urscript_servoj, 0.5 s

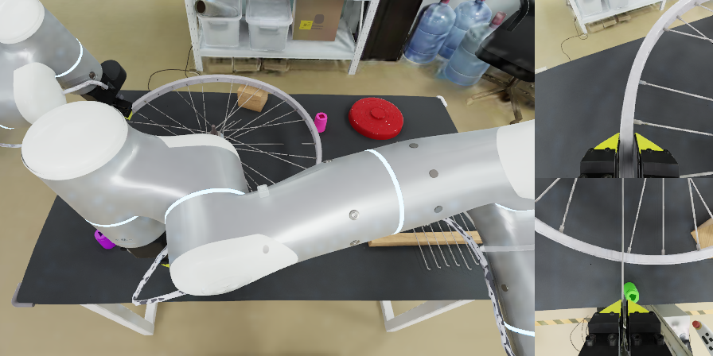R joints 18 -79 42 99 -67 2 104, 355 174 121, -1 -6 -100, 0 -100 6, 4. L joints 3 -45 15 73 31 50 22, 797 388 84, 32 -13 -94, -39 -92 0, 14. Camera 150 15 722, 56 -4 -83, -1 -100 4
servoj([0.3218, -1.3873, 0.7274, 1.7233, -1.1686, 0.0400, 1.8219]) # right
rq_move(243) # right
servoj([0.0566, -0.7791, 0.2649, 1.2731, 0.5399, 0.8654, 0.3877]) # left
rq_move(213) # left

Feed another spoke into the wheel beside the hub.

servoj([0.2775, -1.3835, 0.6996, 1.6565, -1.2122, 0.0639, 1.7352]) # right
rq_move(255) # right
rq_move(255) # left
